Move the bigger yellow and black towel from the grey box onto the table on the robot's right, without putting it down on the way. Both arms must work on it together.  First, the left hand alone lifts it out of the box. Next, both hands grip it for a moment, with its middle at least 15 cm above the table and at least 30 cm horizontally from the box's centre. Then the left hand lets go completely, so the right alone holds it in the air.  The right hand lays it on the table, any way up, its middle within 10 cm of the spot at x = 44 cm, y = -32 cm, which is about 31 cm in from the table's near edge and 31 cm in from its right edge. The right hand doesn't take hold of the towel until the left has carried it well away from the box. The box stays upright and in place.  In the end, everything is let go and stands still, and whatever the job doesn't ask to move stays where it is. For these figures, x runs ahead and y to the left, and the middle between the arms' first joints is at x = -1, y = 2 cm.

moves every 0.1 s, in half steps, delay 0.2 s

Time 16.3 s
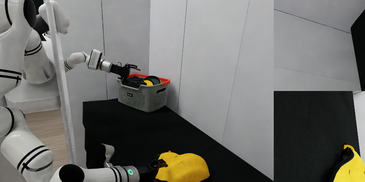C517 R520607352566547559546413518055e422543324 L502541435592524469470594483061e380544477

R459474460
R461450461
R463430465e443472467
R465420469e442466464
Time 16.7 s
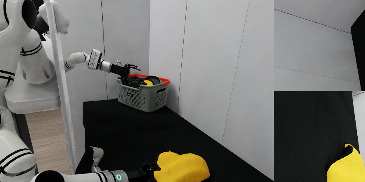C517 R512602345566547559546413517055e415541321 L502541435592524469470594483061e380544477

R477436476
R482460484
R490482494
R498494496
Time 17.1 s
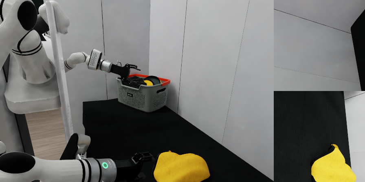C517 R507589341566547559546413517055e407536317 L502541435592524469470594483061e380544477

hold
hold
hold
hold
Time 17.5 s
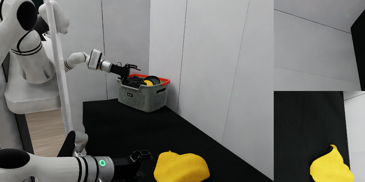C517 R507589341566547559546413517055e406536316 L502541435592524469470594483061e380544477

hold
hold
hold
hold
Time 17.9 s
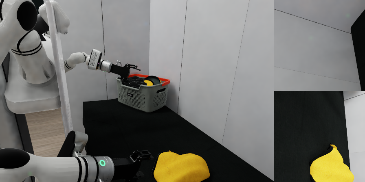C517 R507589340566547559546413517055e406536316 L502541435592524469470594483061e380544477

hold
hold
hold
hold
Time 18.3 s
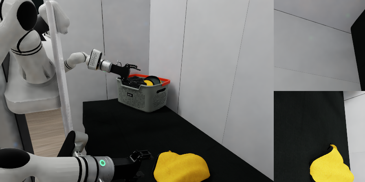C517 R507589340566547559546413517055e406536316 L502541435592524469470594483061e380544477

done
